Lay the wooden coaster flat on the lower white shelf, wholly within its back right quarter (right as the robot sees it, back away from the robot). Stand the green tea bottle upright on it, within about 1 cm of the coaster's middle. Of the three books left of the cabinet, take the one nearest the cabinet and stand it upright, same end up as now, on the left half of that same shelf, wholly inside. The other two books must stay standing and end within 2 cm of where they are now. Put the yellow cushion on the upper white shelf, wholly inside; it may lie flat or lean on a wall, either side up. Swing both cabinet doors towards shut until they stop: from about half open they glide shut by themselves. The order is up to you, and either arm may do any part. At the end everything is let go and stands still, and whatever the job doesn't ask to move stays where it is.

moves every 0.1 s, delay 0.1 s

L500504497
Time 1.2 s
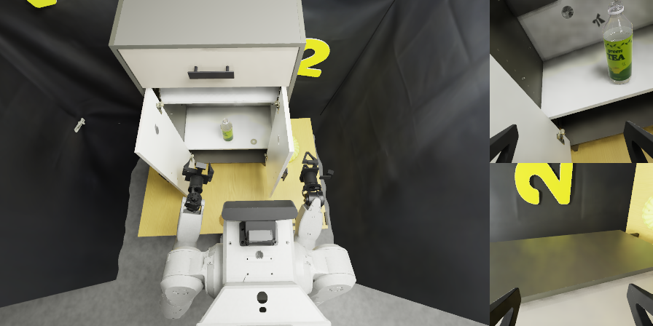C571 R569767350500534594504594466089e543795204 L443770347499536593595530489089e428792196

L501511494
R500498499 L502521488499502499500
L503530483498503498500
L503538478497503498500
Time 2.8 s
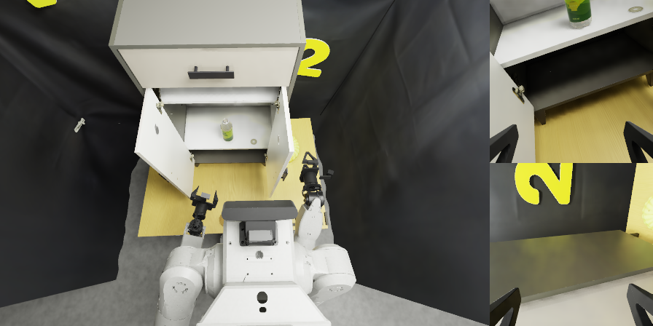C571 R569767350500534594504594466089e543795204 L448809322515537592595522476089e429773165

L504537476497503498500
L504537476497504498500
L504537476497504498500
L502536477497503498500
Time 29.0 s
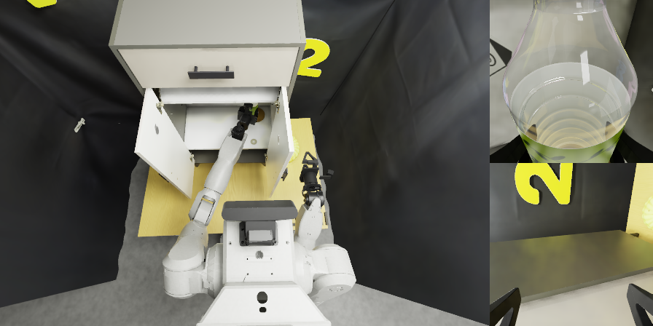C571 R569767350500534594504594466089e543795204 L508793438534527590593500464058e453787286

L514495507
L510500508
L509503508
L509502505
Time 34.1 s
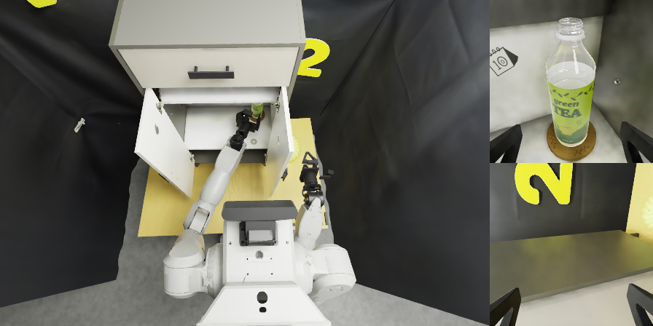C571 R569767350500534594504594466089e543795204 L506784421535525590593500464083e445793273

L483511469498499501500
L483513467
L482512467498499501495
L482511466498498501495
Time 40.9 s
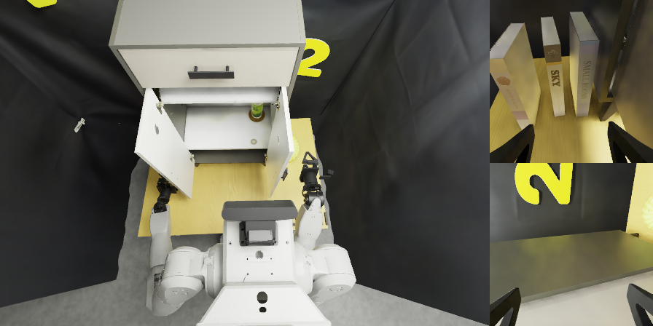C571 R569767350500534594504594466089e543795204 L387844351506533594600500494062e414789202

L500501509
L502501509
L502501509
L502501510
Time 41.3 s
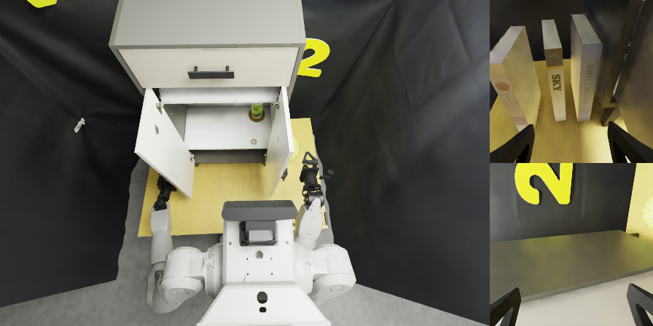C571 R569767350500534594504594466089e543795204 L387844354506532595600500494062e414790205

L502501508
L502500505
L502499502
hold
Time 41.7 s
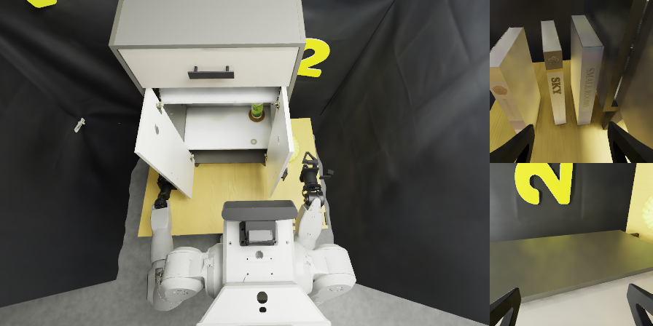C571 R569767350500534594504594466089e543795204 L387845356506532595600500494062e414790207

hold
hold
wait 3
L501504504
L501508506
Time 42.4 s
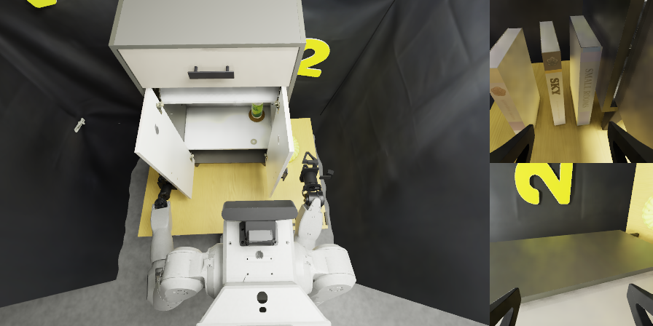C571 R569767350500534594504594466089e543795204 L387845357506532595600500493062e414790208

L504516512500502500500
L506521517500503499500
L506526521499504499495
L505525524499503500495
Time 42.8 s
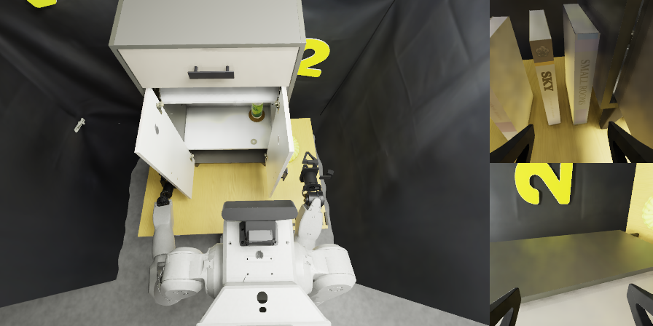C571 R569767350500534594504594466089e543795204 L389853361510532594599500489061e414792214

L503525525499503501500
L505525524499503500500
L505526524499503500500
L505526524500503500500
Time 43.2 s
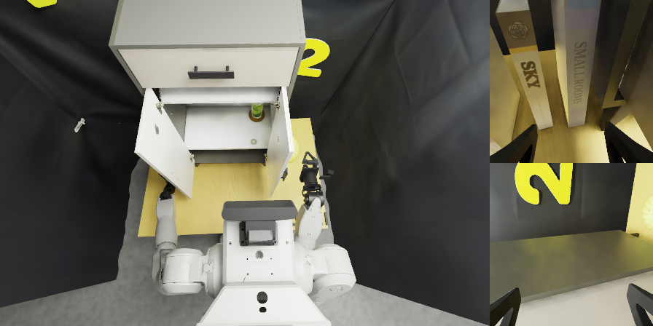C571 R569767350500534594504594466089e543795204 L391864369515534593599500484057e415794228

L506525523500503500500
L506522521499503500500
L505516516
L503511514500501499500
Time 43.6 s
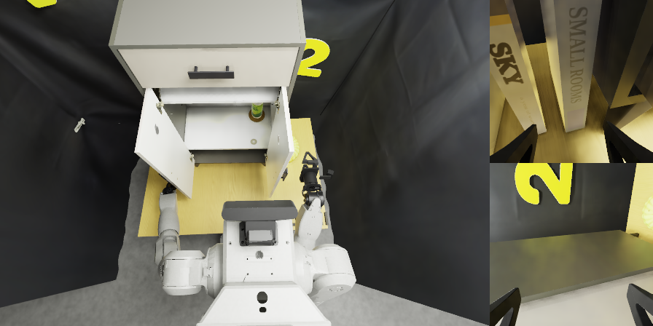C571 R569767350500534594504594466089e543795204 L393874377519536591598501479057e416794242

L504511511
L504512509499501500500
L505508509
L504506508
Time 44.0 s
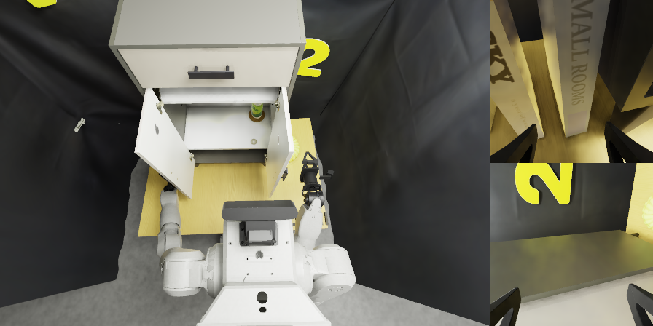C571 R569767350500534594504594466089e543795204 L394878381521536591597501477057e418794251

L503505506
L504506505500501499500
L505507504
L503506505
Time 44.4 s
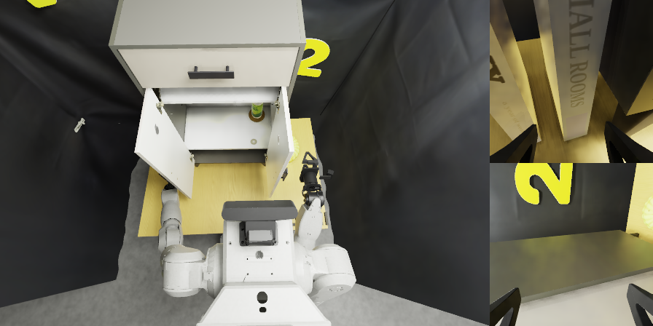C571 R569767350500534594504594466089e543795204 L394881383522536591597500477057e419793256

L503503505
L503501503
L503500501
L503501499
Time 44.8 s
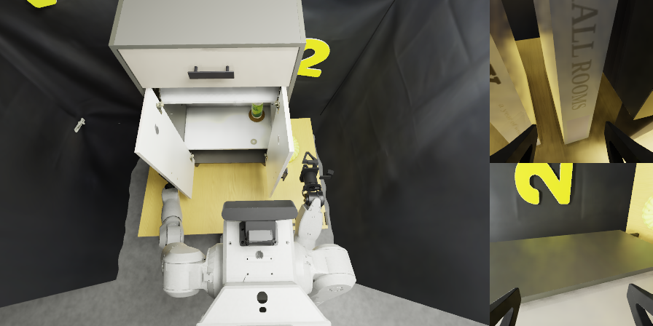C571 R569767350500534594504594466089e543795204 L394881384522536591597500477057e419793259

L503501499
L502502499
L502501500
hold
hold
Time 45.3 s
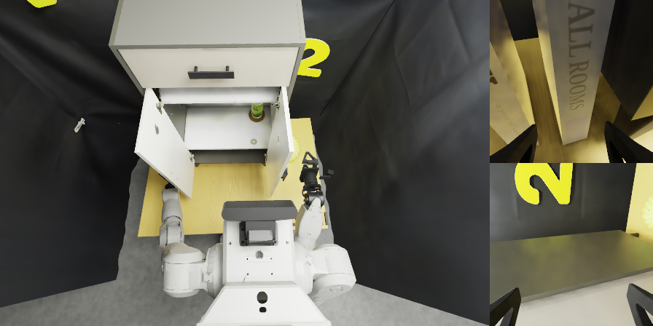C571 R569767350500534594504594466089e543795204 L395882384522536591597500477057e419793259

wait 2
Le486496499
Le474491498
L495499499e468487500
L483493503e464484504
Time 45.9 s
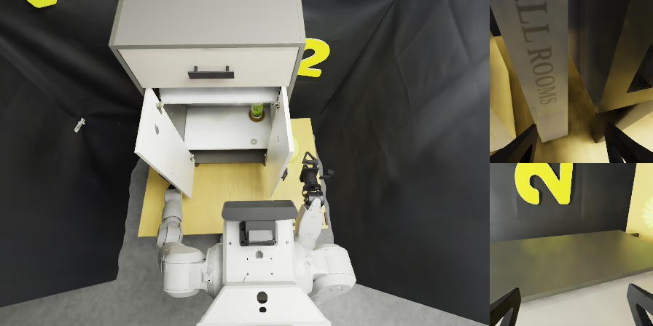C571 R569767350500534594504594466089e543795204 L401884383525537590597498474057e416791258

L482492504e464481508
L487496501e466480510
L488499498e472483508
L490502495
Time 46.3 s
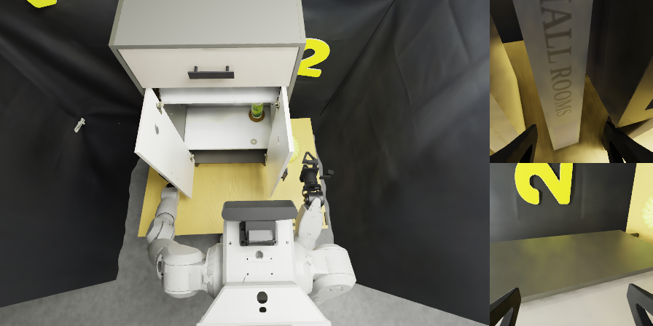C571 R569767350500534594504594466089e543795204 L398881385524535590597500474057e406787260

L493505493
L496506493
L499505494
L500503496
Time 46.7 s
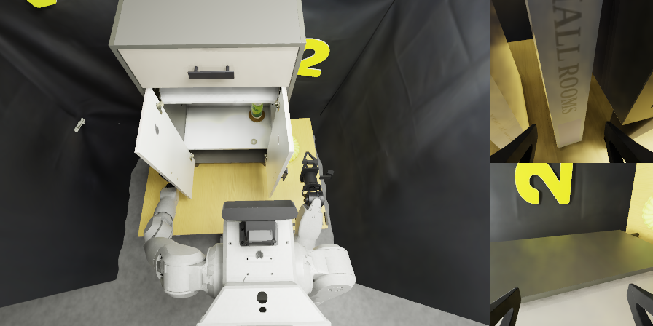C571 R569767350500534594504594466089e543795204 L396881384523535591597499476057e404785261

L501503497
L502502498
L503502499
L502502499
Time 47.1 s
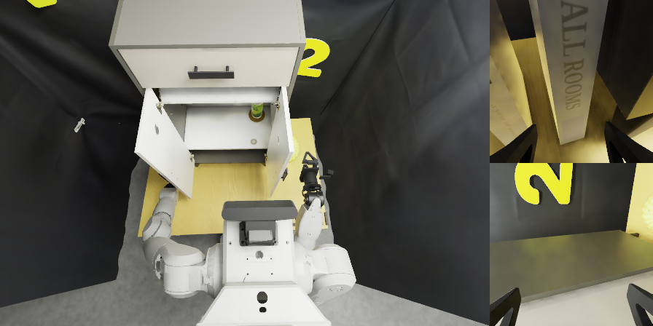C571 R569767350500534594504594466089e543795204 L396882384523536591597500476057e402784261

hold
hold
hold
L500501502
L500501504
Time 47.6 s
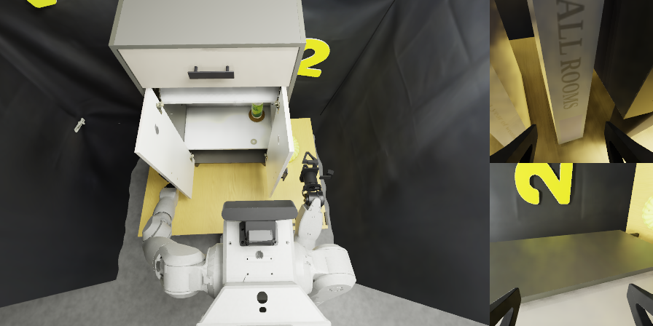C571 R569767350500534594504594466089e543795204 L396882384523536591597500476057e403784261

L499501509
L502502512499500501500
L504502514
L505501514
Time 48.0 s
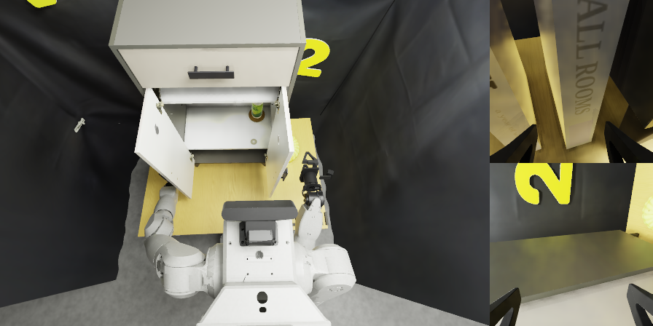C571 R569767350500534594504594466089e543795204 L394882387521536591597501477057e405784265

L505502513
L506502511
L505501507
L504500504
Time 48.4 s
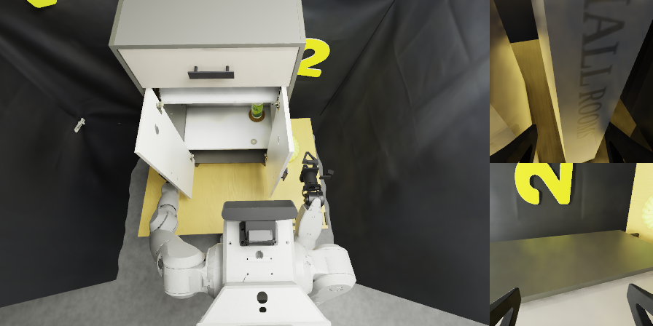C571 R569767350500534594504594466089e543795204 L395883392521537591597501478057e409784271

L503501501500501500491
L504500502500501500491
L503500502500500500482
L500500501500500500482
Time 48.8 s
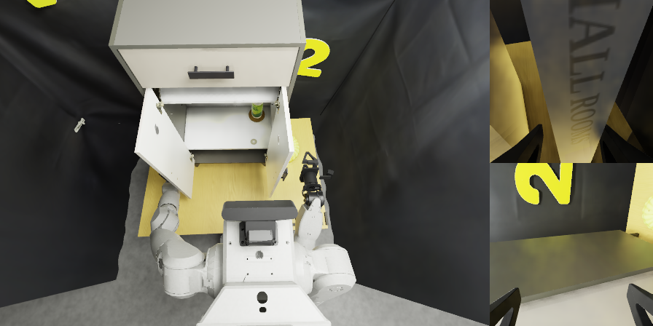C571 R569767350500534594504594466089e543795204 L396883392522537590597500476044e410784272

L499500500500499500482
L499501500500499500485
L498501500500499500491
L500501500500500500491
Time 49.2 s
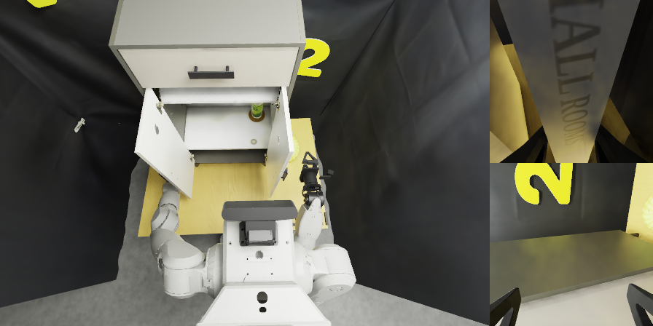C571 R569767350500534594504594466089e543795204 L397883392522537590597501476039e410784272

L499500498500500500491
L499500497
L498499492
L499498488
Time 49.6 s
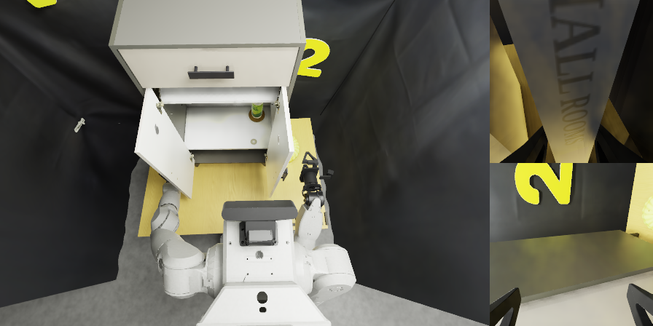C571 R569767350500534594504594466089e543795204 L397883392521537590597501477039e410785271

L497497484
L494498481
L492497480501502500490
L492497480
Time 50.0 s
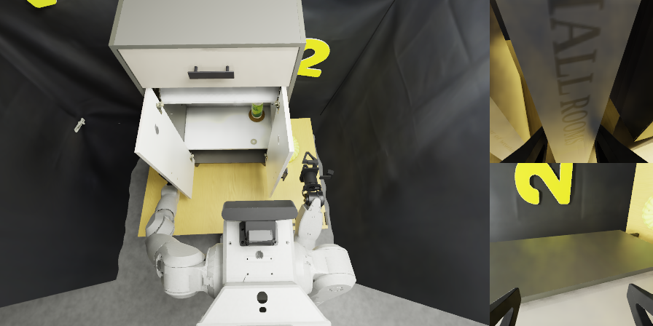C571 R569767350500534594504594466089e543795204 L397883387522538590597501476039e405785264

L491497480501502500490
L492497481
L493497484
L494498486
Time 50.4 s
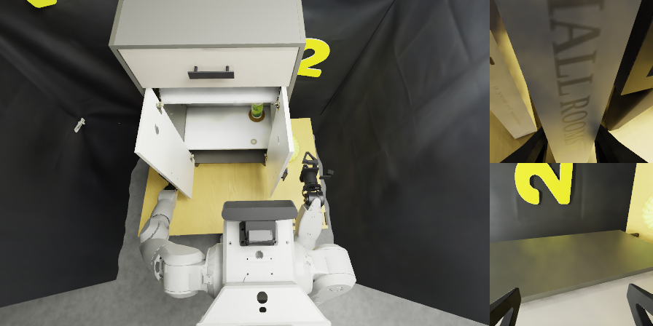C571 R569767350500534594504594466089e543795204 L395883379523538590597501474038e400784258

L495499490
L497498493
L498498496501501499519
L498498498501501499519
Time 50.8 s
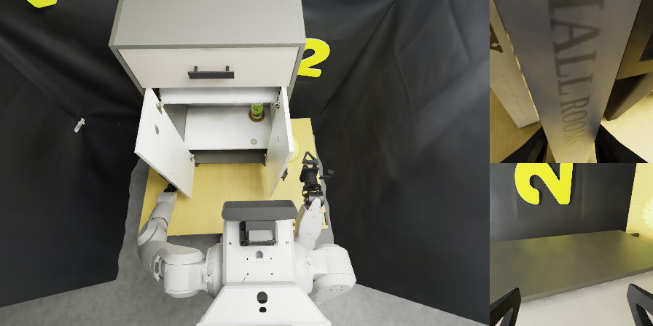C571 R569767350500534594504594466089e543795204 L394883376523537590597501474040e398783255

L498498499501501500513
L499500498
hold
hold
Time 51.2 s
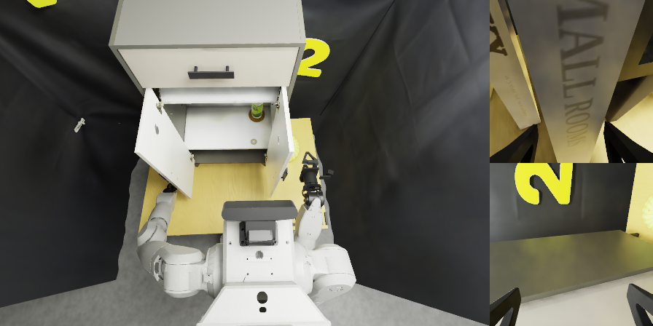C571 R569767350500534594504594466089e543795204 L393882376524536590597500474055e398783254

hold
L499499497
L498497494
L496493487
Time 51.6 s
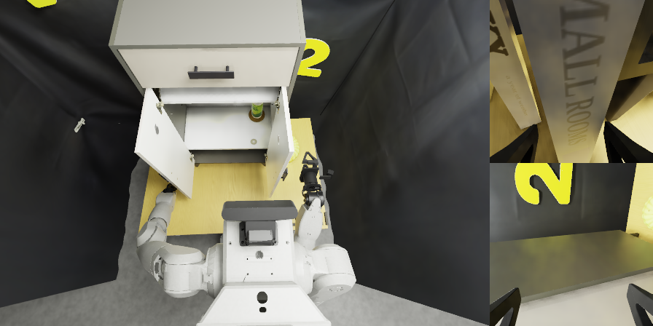C571 R569767350500534594504594466089e543795204 L393882376524536590596501474055e396783253

L495490482
L495482480500497500500
L495477480501495500500
L500468484503494499500
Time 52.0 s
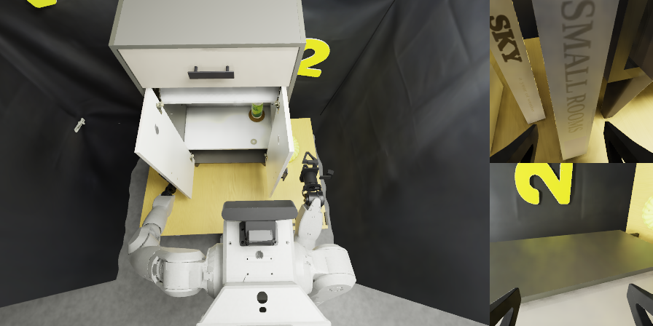C571 R569767350500534594504594466089e543795204 L392875371522534591597501477055e389779245

L502463488504492498500
L505461492504492498500
L506463493504492499500
L505474494503494500496
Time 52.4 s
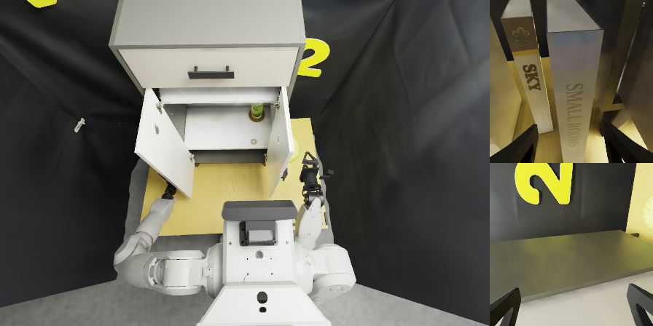C571 R569767350500534594504594466089e543795204 L392860368511528595599501489055e381773235

L505484495502497500500
L501494497
L501499498
hold
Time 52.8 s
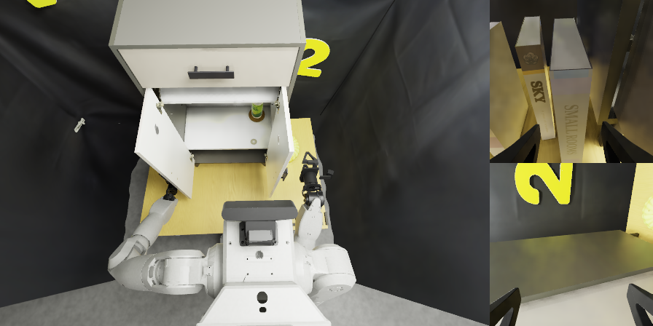C571 R569767350500534594504594466089e543795204 L393854367506525597600500494052e378770231

hold
L500500503
L500499507500500499500
L501499514
L500499519
L503497522
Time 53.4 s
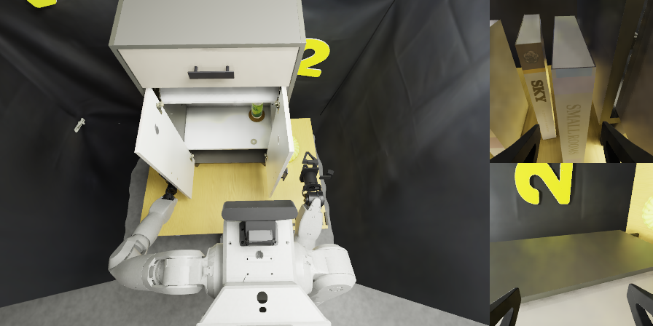C571 R569767350500534594504594466089e543795204 L392855368506526596600501493052e378771233

L504497520
L503499517
L503500517
L504500517
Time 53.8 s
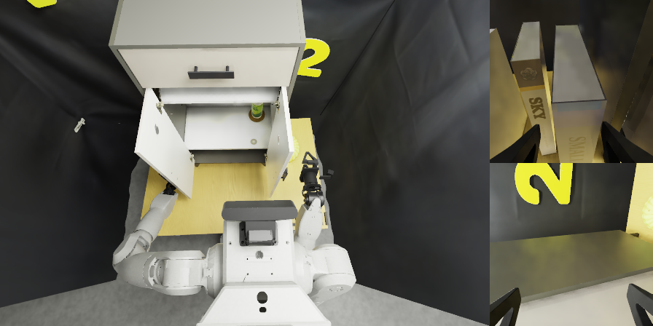C571 R569767350500534594504594466089e543795204 L392853375506526597600500494052e381773237

L504500517
L504500513
L503501509
L503501504500500499471
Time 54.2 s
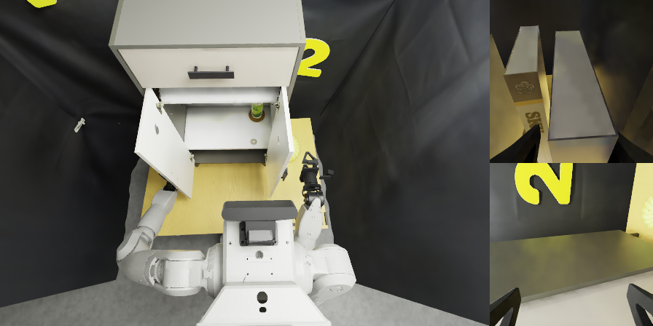C571 R569767350500534594504594466089e543795204 L392853380506525597600500494052e383774241

L503502502499500500471
L502502501499500500484
L502502501499500500489
L502502501499500500489
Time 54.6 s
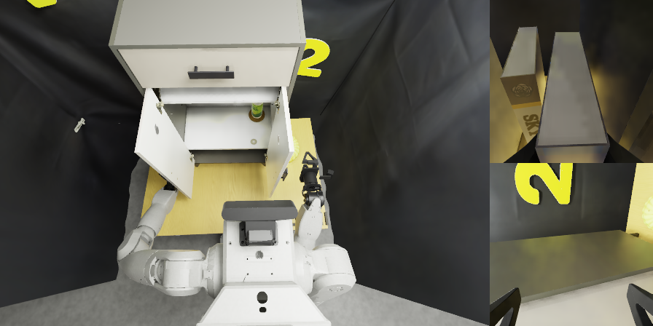C571 R569767350500534594504594466089e543795204 L393853381506525597600500494035e383775241

L502501501499500500489
L502500500
L501499498
L500493494
L500488490
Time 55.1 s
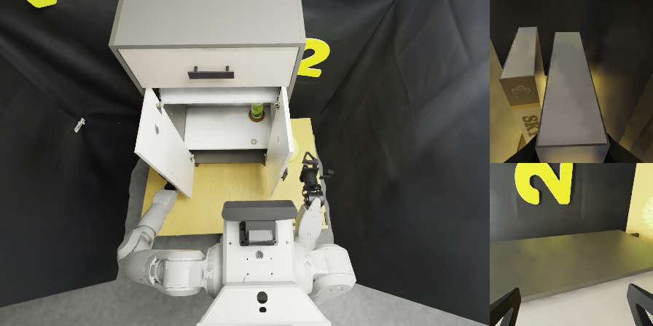C571 R569767350500534594504594466089e543795204 L393853381505526596600500495035e382774241

L499481487
L496477486
L496477492503500500490
L495478498504500500490
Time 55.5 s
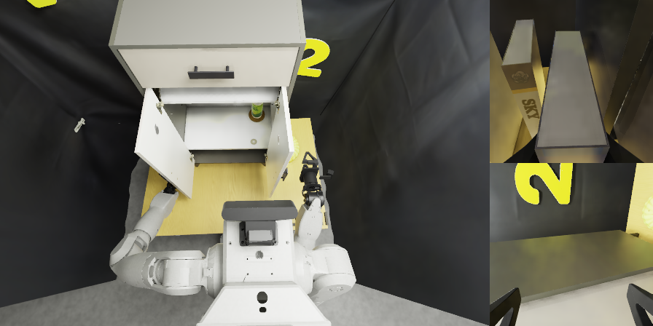C571 R569767350500534594504594466089e543795204 L395852374506531595600500493035e378770236

L495480505505499499490
L497481508506500499490
L498483509506500499490
L497483509506499500490
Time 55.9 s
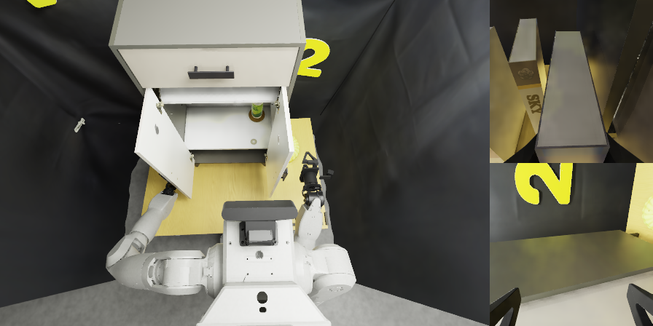C571 R569767350500534594504594466089e543795204 L394851372506532595600499494035e376768234

L498483508506499500490
L498483508506500499490
L499486507504500499490
L499492504
L500497502
